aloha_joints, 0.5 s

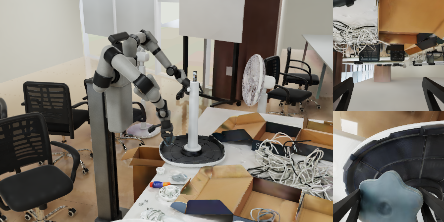R joints -68 14 -108 -102 -52 -4 -54, 267 55 116, 16 4 -99, -29 96 -1, 71. L joints -82 93 -112 -102 -96 14 5, 352 416 309, 82 -7 -57, 8 100 0, 88. Camera 860 -1661 965, -31 89 -34, 94 33 0
[-1.423, 1.622, -1.962, -1.777, -1.680, 0.242, 0.079, 0.98, -1.181, 0.253, -1.877, -1.777, -0.899, -0.069, -0.938, 0.79]

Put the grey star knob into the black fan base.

[-1.423, 1.622, -1.962, -1.777, -1.680, 0.242, 0.079, 1.00, -1.060, 0.026, -1.836, -1.673, -0.870, -0.002, -1.067, 0.34]
